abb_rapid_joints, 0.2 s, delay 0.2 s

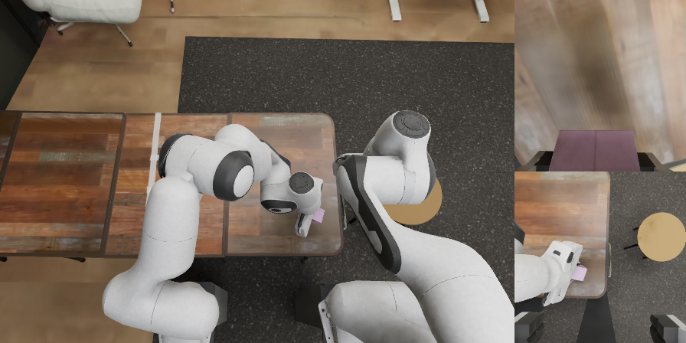R joints -1 -39 1 -159 0 120 44, 325 -251 444, 0 -1 -100, 2 -100 1, 78. L joints -13 51 -26 -125 61 174 -115, 312 -156 86, -7 -24 -97, 94 -33 2, 49. Camera 0 50 1314, 36 -1 -93, 1 -100 1
T_ROB_R: MoveAbsJ [-1.1,-39.2,1.0,-159.5,-0.2,120.1,43.9], vmax, fine, tool0;
T_ROB_R: g_MoveTo 77.8;
T_ROB_L: MoveAbsJ [-12.8,51.4,-25.7,-125.2,61.2,173.8,-115.3], vmax, fine, tool0;
T_ROB_L: g_MoveTo 48.9;

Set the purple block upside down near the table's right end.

T_ROB_L: MoveAbsJ [-2.4,73.8,-33.6,-114.1,61.7,186.2,-104.4], vmax, fine, tool0;
T_ROB_L: g_MoveTo 6.8;
